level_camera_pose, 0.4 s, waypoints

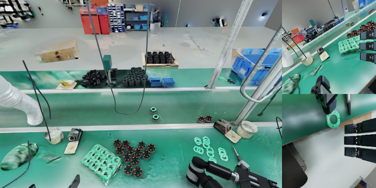R 527 796 180, -4 99 -10, -47 7 88, 56, tips -114 -59 135, -117 -123 136, -94 -143 136, -69 -160 129. L -408 675 176, -30 35 89, 95 3 31, 114, tips -111 41 144, -161 174 130, -136 197 130, -109 215 122. Base. Camera 816, 0 66 75, 100 0 0
R632699295496599490453507588056t500500500i500500500m500500500r500500500 L398669294470535589595503531114t500500500i500500500m500500500r500500500 B500500500

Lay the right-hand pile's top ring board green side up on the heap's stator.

R632699295496599490453507588055 Lm500499500
